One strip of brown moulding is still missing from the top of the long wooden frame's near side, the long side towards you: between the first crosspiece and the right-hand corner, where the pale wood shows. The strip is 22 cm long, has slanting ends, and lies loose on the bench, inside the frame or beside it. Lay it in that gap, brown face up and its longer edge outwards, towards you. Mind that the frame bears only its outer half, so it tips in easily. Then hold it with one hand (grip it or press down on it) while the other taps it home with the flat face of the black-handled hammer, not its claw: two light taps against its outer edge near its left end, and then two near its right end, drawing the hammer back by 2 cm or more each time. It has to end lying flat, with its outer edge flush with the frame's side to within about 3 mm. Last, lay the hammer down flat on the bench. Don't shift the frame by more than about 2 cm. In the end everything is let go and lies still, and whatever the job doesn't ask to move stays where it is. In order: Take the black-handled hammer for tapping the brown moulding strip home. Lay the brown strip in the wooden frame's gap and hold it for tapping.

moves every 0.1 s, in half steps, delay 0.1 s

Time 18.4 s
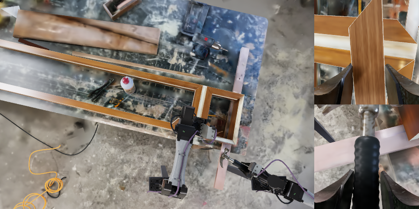C580 R614800218428555542550499587033 L554777274566575509486524404038

R458428473520472522490 L539508459490500499490
R458436469517470519490 L545508457490500499490
R458442467513470517490 L551508458490500499490
R458438475513474519490 L545506465492500499490
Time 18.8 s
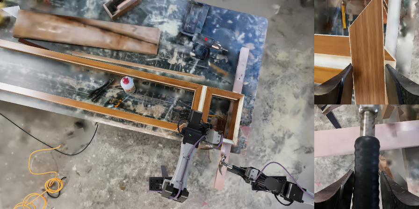C580 R614803211427561532538497593033 L560779266565576502483517403038

R457426489516482527490 L553504466494500500490
R453410507517490535490 L555504466496500500490
R451404512519494540490 L548504474
R449402516519494542490 L554502470498498498490
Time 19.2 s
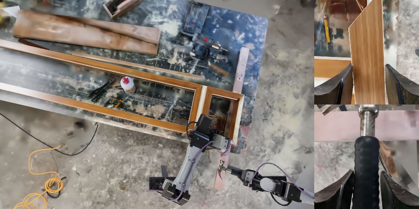C580 R615808207431568524530498595033 L568782258563577494479509403038

R451402516519496542490 L556502470498496498490
R451402516519496542490 L552502478498498496490
R451402516519498542490 L554504474498498496490
R453408517517498537490 L550506478498494496490
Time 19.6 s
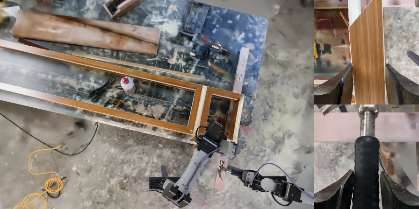C580 R614805207428565524529497596033 L576783250562578488476504403038

R457424517514500533490 L550508476496496496490
R463446515510500525490 L539502487500496496490
R473464512507502519490 L532502498500494496490
R479474510505502514490 L530508502500492496490
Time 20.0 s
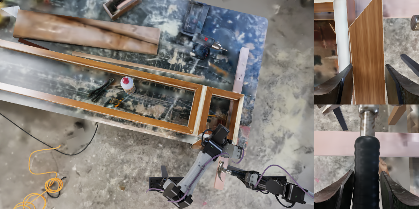C580 R611799208422558525527495596033 L581785245561578485475500403038

R483478507503502512490 L530512500498494498490
R488484505503502510490 L530516500
R492490503502502506490 L528516504498494498490
R496496504 L526518504
